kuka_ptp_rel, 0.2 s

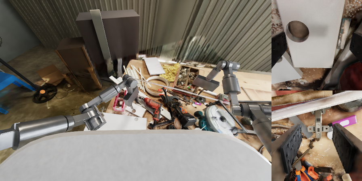R joints 153 -58 -106 -42 30 105 21, 582 -591 128, 0 0 -100, -57 -82 0, 37. L joints -125 -113 138 -56 -22 91 -113, 490 5 71, -10 -17 -98, 87 -49 -1, 78. Torso joints 428. Base. Camera 62 1 833, 61 -1 -79, -1 -100 0

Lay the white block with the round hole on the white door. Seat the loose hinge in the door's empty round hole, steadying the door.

R: PTP_REL {A1 -0.36, A2 -0.12, A3 -0.03, A4 0.59, A5 0.00, A6 -1.27, A7 -0.29}
R: GRIP(35.6)
L: PTP_REL {A1 -0.29, A2 -0.27, A3 0.02, A4 1.86, A5 0.00, A6 -1.69, A7 0.18}
L: GRIP(76.0)
